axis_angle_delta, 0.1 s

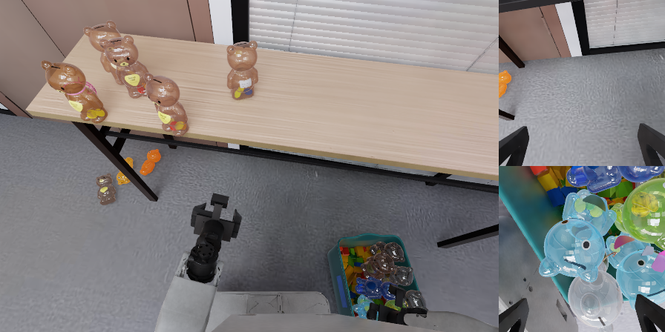R 97 -395 342, 0 0 -100, -33 -94 0, 89. L 398 144 606, 79 -8 -60, -20 -97 -13, 89. Base. Camera 159 58 1321, 48 0 -88, 0 -100 0

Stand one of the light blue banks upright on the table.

right position: 0.1 -0.3 -0.3; rotation: -0.89 -0.02 -0.45 0.3; gripper: 8.9
left position: 0.0 0.0 0.0; rotation: 0.24 0.97 0.10 0.1; gripper: 8.9
base: 0.0 0.0 0.0
